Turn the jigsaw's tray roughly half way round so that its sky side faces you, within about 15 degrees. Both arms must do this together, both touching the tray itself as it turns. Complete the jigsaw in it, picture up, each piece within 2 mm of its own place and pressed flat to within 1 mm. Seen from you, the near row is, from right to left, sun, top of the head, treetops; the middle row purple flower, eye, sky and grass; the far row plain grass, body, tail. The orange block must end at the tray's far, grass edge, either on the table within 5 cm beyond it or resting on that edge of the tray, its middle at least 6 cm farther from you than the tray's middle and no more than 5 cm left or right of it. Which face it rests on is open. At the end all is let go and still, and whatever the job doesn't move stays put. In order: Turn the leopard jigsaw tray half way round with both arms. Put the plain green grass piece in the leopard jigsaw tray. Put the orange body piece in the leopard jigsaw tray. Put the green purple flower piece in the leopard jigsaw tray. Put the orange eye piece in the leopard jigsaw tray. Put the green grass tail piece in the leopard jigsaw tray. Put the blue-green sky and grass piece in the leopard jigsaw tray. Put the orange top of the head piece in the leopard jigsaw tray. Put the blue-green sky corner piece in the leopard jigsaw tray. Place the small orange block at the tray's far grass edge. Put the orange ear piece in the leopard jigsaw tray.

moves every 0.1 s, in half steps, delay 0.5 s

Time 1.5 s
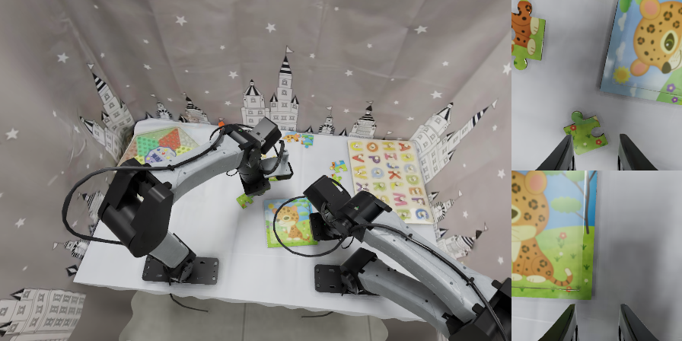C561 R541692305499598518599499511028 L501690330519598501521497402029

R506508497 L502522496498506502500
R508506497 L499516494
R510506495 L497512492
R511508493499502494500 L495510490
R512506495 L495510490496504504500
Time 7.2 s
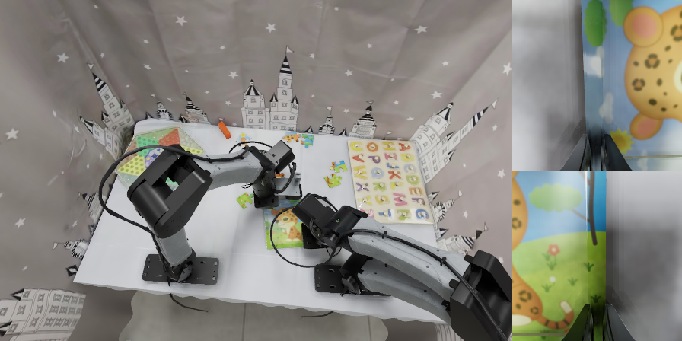C561 R538705304499598518599499512010 L504705326520598500512498401010

R460484542508406501500 L441492415496402502500
R463482558508404503500 L463490427496400502500
R464482568510402503500 L476490436496398502500
R459480574513400505500 L488490443498394502500
R453480577515398507500 L495490446498394502500
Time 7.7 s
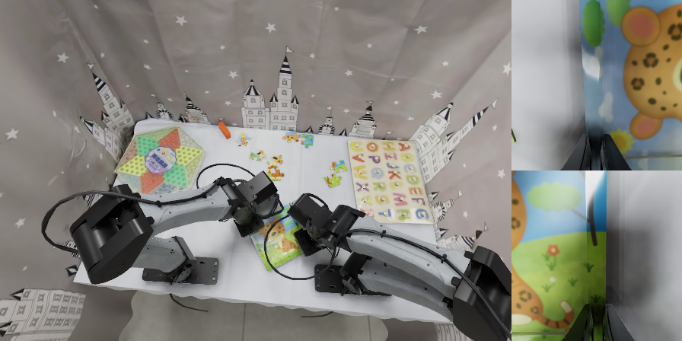C561 R532704303491599513584500554010 L491703308518598511553500415009

R451478571515406509500 L502488456500400502500
R448474567517414510500 L502486464502408502500
R451478557515428513500 L501488474502424502500
R453482549513440513500 L500492482502434502500
R458486538511452513500 L497496488500448502500
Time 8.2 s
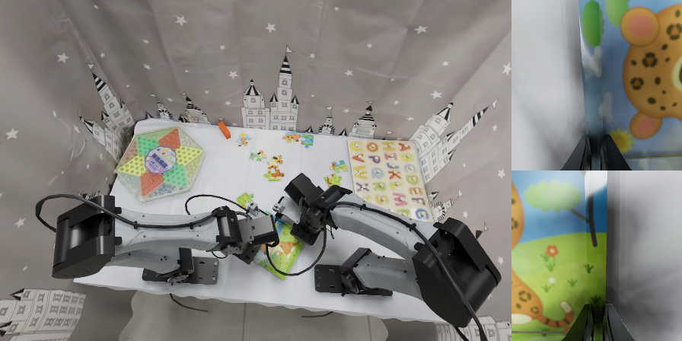C561 R528705311488599501543504590010 L490704294509598517589499455009

R463490532509462511500 L495496492500458504500
R470490525509472509500 L492496497502470504500
R476492518507480507500 L492498499502480504500
R481494514505486508500 L488498499500486504500
R483496512503490506500 L488498501500490504500
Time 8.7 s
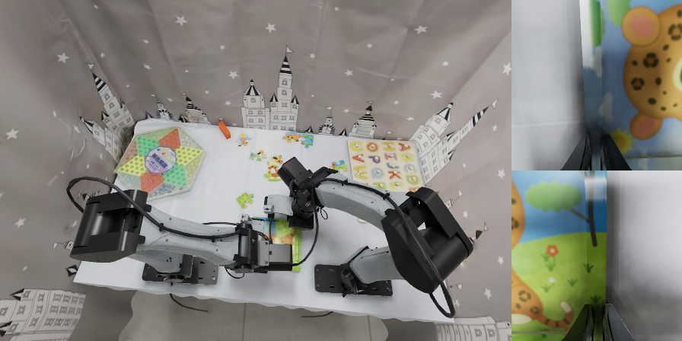C561 R522705319487599499505502600010 L494705289502598519600499494009

R485496512503492506517 L488496501501492506518
R485496510502492504517 L488496501501492506518
R487496507500494504511 L490496501500492504511
R490496503 L496496500500494502500
R490496503 L496496500500494502500
